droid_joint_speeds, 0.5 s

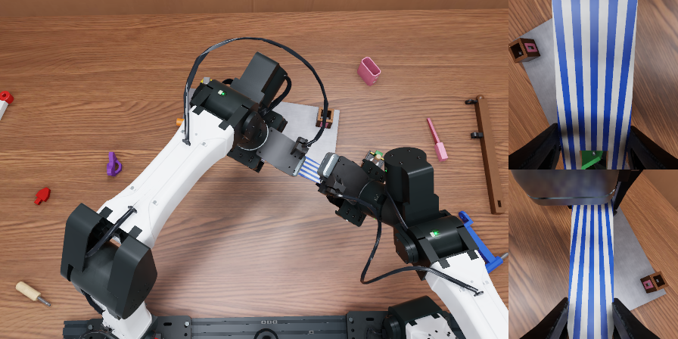R joints 16 55 37 -24 -25 -40, 262 -107 172, 54 57 -62, 83 -49 26, 30. L joints -34 106 94 -61 8 88, 332 1 161, 15 -28 -95, -82 50 -28, 47. Camera 27 32 912, 33 -1 -95, -2 -100 0

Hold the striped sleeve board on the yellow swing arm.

[0.01, 0.00, 0.00, 0.00, 0.01, 0.01, 1.00, 0.00, 0.00, 0.00, 0.00, 0.00, 0.00, 0.11]
